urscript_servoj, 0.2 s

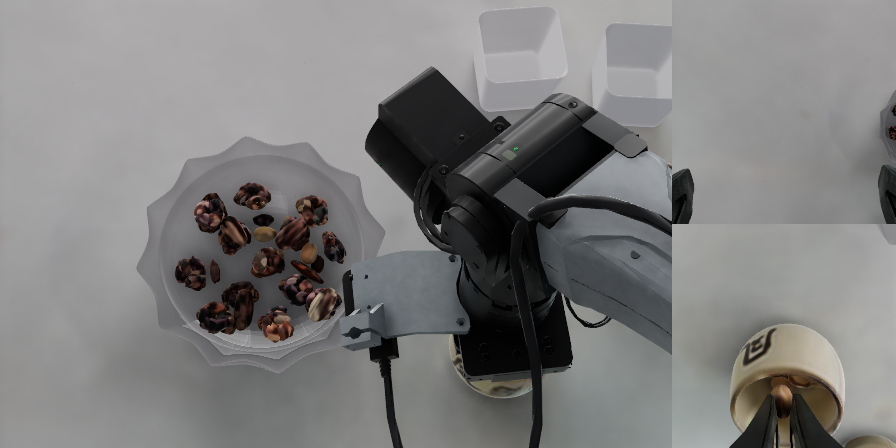R joints 40 100 72 -68 0 -57, 222 -96 77, -7 -5 -100, 99 11 -8, 10. L joints 13 77 99 -85 5 11, 273 328 306, 46 1 -89, 1 -100 -1, 98. Camera 63 11 772, 32 0 -95, 1 -100 0
servoj([0.6910, 1.7471, 1.2651, -1.1804, -0.0062, -0.9899]) # right
rq_move(228) # right
servoj([0.2256, 1.3488, 1.7272, -1.4823, 0.0912, 0.2006]) # left
rq_move(0) # left

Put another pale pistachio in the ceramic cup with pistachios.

servoj([0.6691, 1.6743, 1.2369, -1.1698, -0.0008, -1.0193]) # right
rq_move(233) # right
